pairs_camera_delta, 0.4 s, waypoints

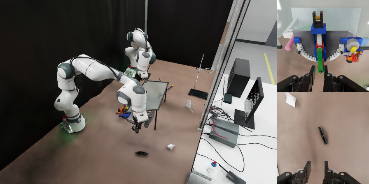R -1 256 1069, -2 77 64, -46 56 -69, 30. L -27 -47 1487, -26 73 63, -32 55 -77, 20. Camera 1122, 0 -80 -60

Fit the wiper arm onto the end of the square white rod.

R: position x=+0 y=+0 z=+0 grip=-1 | L: position x=+6 y=-9 z=+8 rotation rx=+1.5 ry=-1.2 rz=-2.5 grip=+39
